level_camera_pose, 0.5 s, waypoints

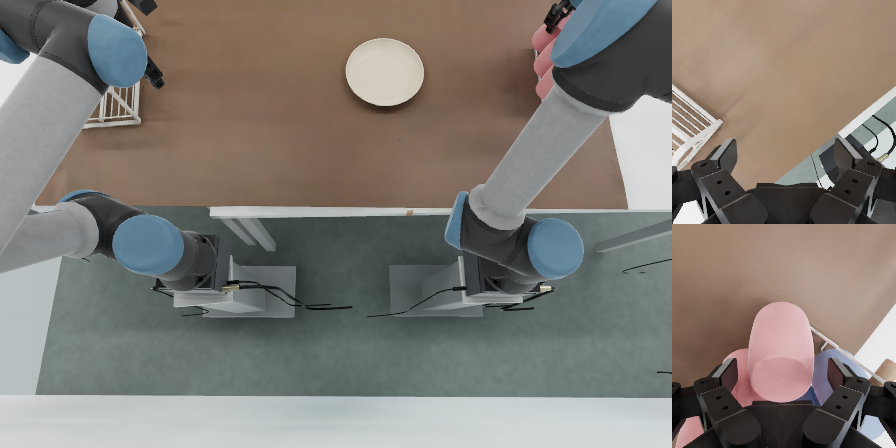R 591 820 771, 19 98 6, 81 -19 56, 80. L -384 650 490, 0 100 2, 74 1 -67, 85. Camera 973, 0 97 26, 100 0 0
R648705443519598506581481556080 L404662373500600502574501433085

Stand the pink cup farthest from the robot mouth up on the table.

R648708443518598506581482556037
